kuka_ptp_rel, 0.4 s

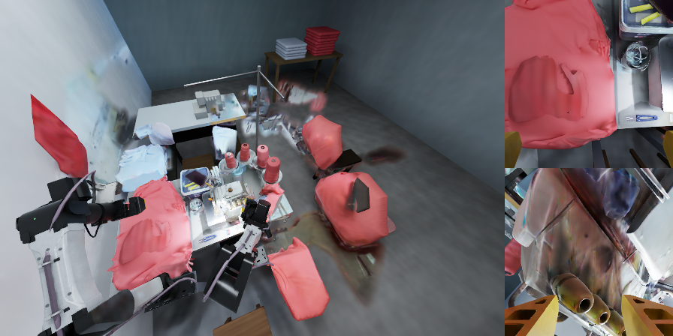R joints -42 62 13 2 -40 96, 251 -245 186, 82 15 -56, -53 58 -62, 42. L joints 12 77 97 -84 7 11, 274 207 431, 45 -3 -89, -1 -100 3, 94. Camera -83 -173 976, 57 -20 -80, -32 -95 0

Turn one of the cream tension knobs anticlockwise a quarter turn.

R: PTP_REL {A1 0.39, A2 0.30, A3 -0.38, A4 1.33, A5 0.32, A6 0.52}
R: GRIP(37.5)
